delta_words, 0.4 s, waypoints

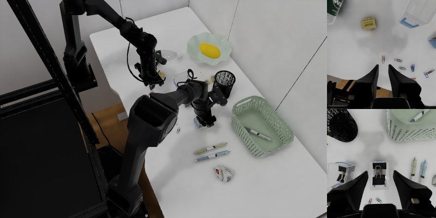R 159 830 500, 28 95 11, 37 0 -93, 65. L -62 824 655, 0 100 0, 74 0 -67, 24. Camera 883, -1 84 54, 100 1 0

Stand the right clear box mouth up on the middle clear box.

R left 1 down 23 away 1 ccw 1 close 2 L right 0 tipleft 1 close 1
